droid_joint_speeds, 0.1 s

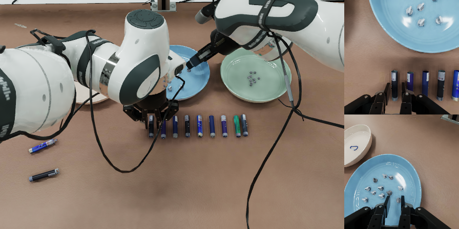R joints 27 60 0 -69 49 143 -57, 710 -78 40, 13 58 -81, 75 -59 -30, 24. L joints -58 51 19 -83 -21 129 -31, 518 35 22, 0 0 -100, 0 -100 0, 25. Camera -8 -2 854, 55 -1 -83, -1 -100 1

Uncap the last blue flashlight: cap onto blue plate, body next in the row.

[-0.02, -0.38, -0.07, -0.07, -0.22, -0.48, 0.66, 0.72, 0.06, -0.48, -0.03, -0.47, 0.19, 0.03, 0.55, 0.71]
